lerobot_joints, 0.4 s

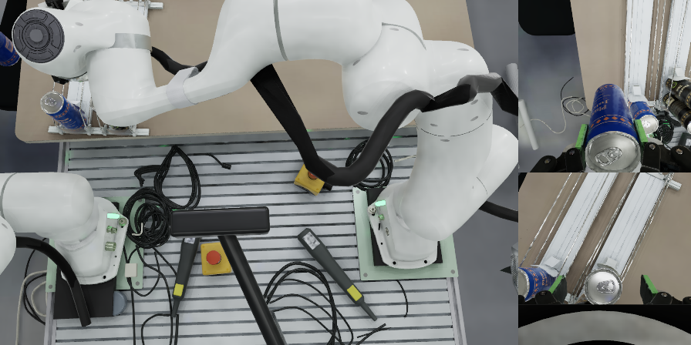R joints 41 35 44 -80 -48 114 73, 290 291 184, 35 14 -93, 37 -93 1, 80. L joints -1 -41 11 -138 7 99 8, 333 491 279, 0 -1 -100, -1 -100 1, 52. Camera -142 -24 992, 23 -2 -97, -5 -100 1
{"right_j1.pos": 41.1, "right_j2.pos": 35.0, "right_j3.pos": 43.6, "right_j4.pos": -79.8, "right_j5.pos": -47.8, "right_j6.pos": 113.9, "right_j7.pos": 73.1, "right_grip.pos": 91, "left_j1.pos": -0.9, "left_j2.pos": -41.2, "left_j3.pos": 11.1, "left_j4.pos": -138.5, "left_j5.pos": 7.0, "left_j6.pos": 98.7, "left_j7.pos": 7.7, "left_grip.pos": 59}

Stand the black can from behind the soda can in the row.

{"right_j1.pos": 41.2, "right_j2.pos": 36.3, "right_j3.pos": 42.3, "right_j4.pos": -82.5, "right_j5.pos": -49.2, "right_j6.pos": 117.5, "right_j7.pos": 75.1, "right_grip.pos": 92, "left_j1.pos": -0.9, "left_j2.pos": -41.3, "left_j3.pos": 11.0, "left_j4.pos": -138.4, "left_j5.pos": 7.0, "left_j6.pos": 98.7, "left_j7.pos": 7.7, "left_grip.pos": 14}
